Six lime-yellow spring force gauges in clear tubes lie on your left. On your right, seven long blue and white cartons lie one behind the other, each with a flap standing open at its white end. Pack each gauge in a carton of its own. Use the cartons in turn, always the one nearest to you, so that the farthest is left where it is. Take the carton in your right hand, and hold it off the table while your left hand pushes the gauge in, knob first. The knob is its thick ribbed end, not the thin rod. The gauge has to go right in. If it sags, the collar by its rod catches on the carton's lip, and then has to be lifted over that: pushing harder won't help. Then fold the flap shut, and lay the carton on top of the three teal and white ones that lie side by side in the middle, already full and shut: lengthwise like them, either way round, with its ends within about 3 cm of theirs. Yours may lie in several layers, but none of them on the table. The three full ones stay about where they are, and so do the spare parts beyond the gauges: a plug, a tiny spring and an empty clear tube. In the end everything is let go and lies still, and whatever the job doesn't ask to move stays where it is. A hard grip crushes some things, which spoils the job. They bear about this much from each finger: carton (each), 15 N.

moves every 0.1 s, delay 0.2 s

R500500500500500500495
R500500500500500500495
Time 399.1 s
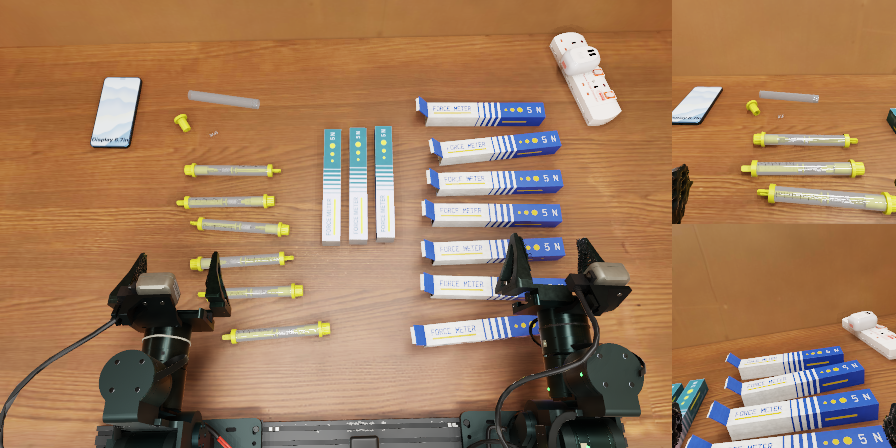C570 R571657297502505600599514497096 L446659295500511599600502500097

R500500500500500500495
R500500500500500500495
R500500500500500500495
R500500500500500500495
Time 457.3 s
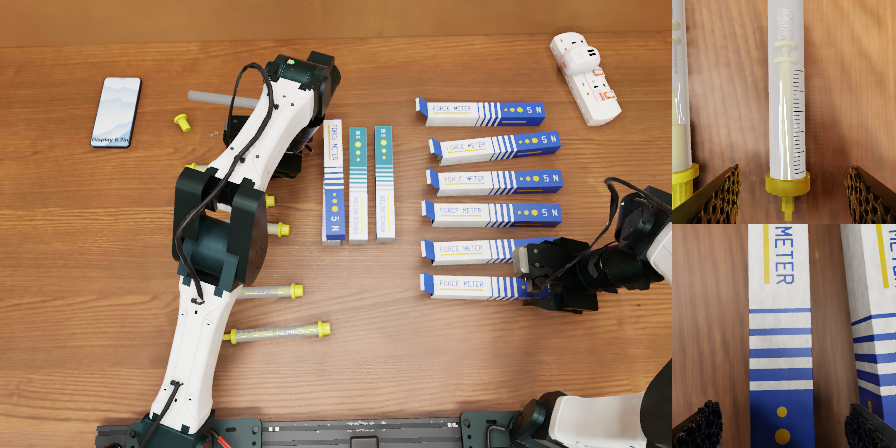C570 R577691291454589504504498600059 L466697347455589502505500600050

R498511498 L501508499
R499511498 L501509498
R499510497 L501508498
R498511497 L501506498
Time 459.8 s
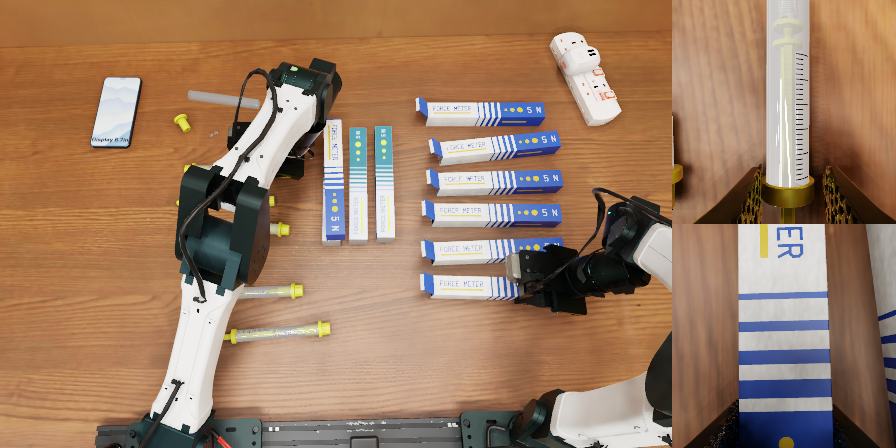C570 R577699290453588502504500600037 L466700347456590502503500600029

R500500500500500500495 L499500500500500500481
L499500500500500500481
L500500500500500500481
hold
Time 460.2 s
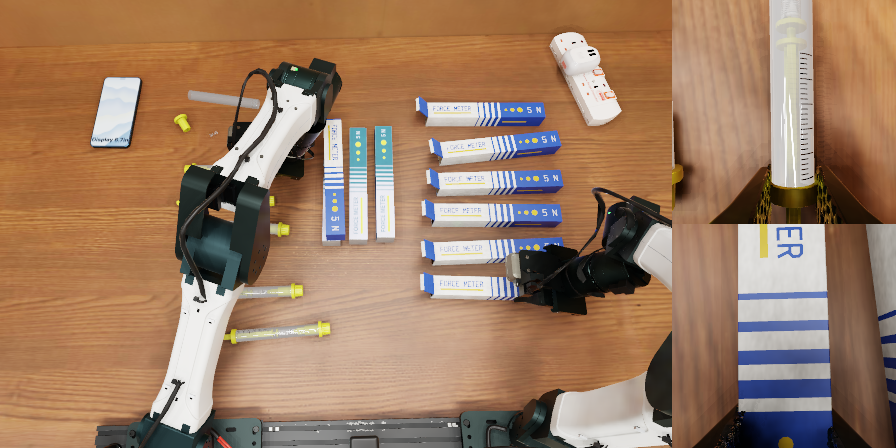C570 R577699290453588502504500600032 L466700347456590502503500600021

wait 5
R500494500500500500495 L500494500
R500488500500500500495 L500488500
R500472501500500500495 L500473500501502500490
R502457505503500499508 L500460501501504500490
R505444513507500497500 L500447500501511499490
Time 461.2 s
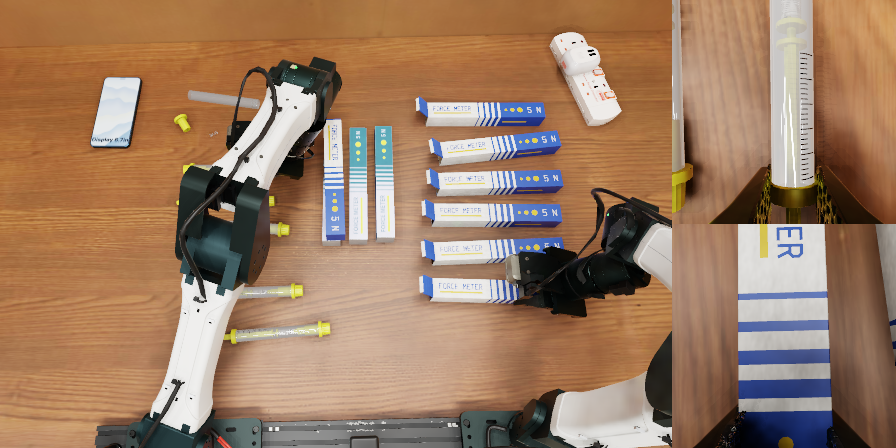C570 R575698287450587497504506600031 L466698346455589500503501600021

R505440515508501496500 L501437503504517498490
R502440514507501497500 L500430500504523498490
R500440512506502497500 L499423497504526499490
R498447512506503497500 L497425492504527500490
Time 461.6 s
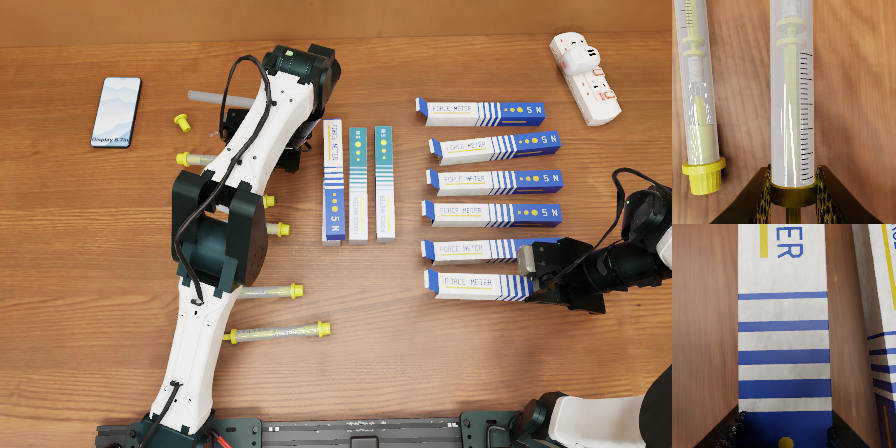C570 R576681287451587498504505600031 L466686346457590504514502599021

R496453511506502497500 L497431490503528502490
R494467509505502498500 L496438489503527503490
R493478508504502498500 L496442491504526504490
R494485506504502499500 L495454492503521504490
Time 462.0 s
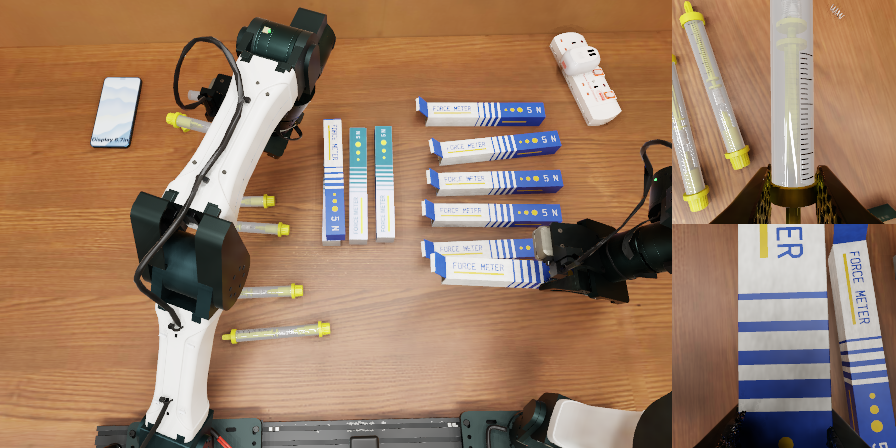C570 R575668289452588501506503600031 L467666345462591518538498593021

R494487505503502499500 L495460491501521505490
R493487506504502499500 L494466490499523506490
R492487506504502498500 L494473489496526506490
R491488506504503498500 L494478487494527506490
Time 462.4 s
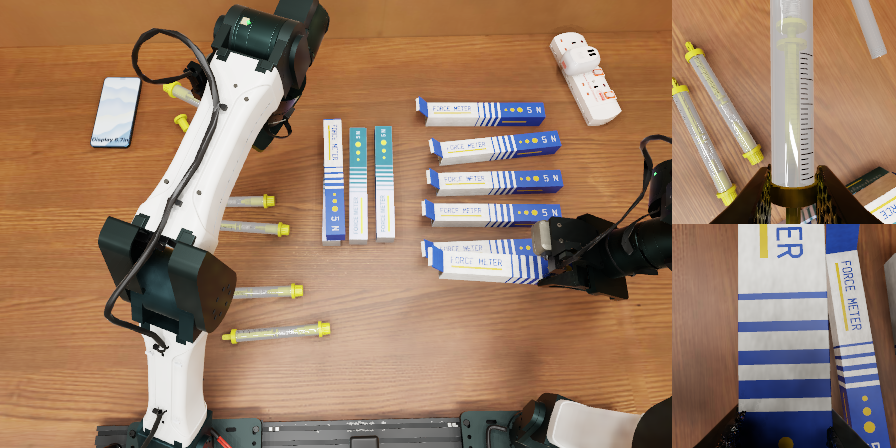C570 R574667290452587501508504600031 L466656344465590526556498583021

R492489506504503498500 L494484487492527506490
R492490506504503499500 L496488486492528505490
R491491505504503499500 L496489486494528504490
R491492504503503500500 L496487487497528503490
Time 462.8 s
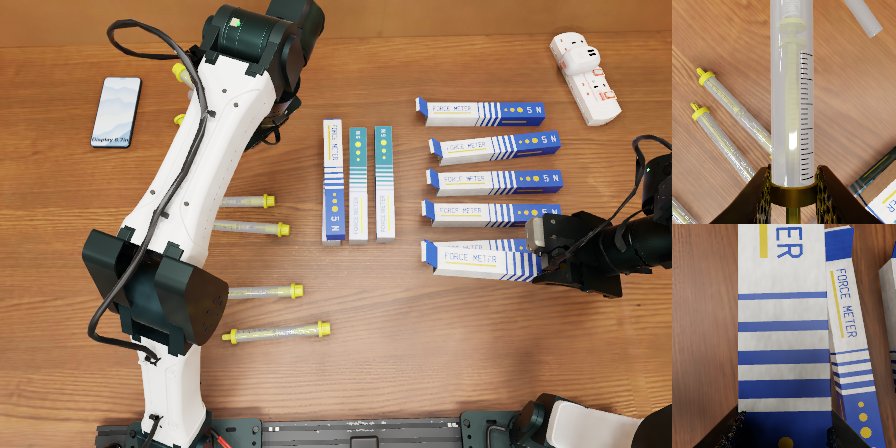C570 R572666291452588502510503599032 L466653340466591526575509566021

R490492502503503500500 L495485488499527502490
R490494501502503500500 L494485488499527502490
R489494501502503500500 L493487488499527503490
R489494501 L493489488498527503490
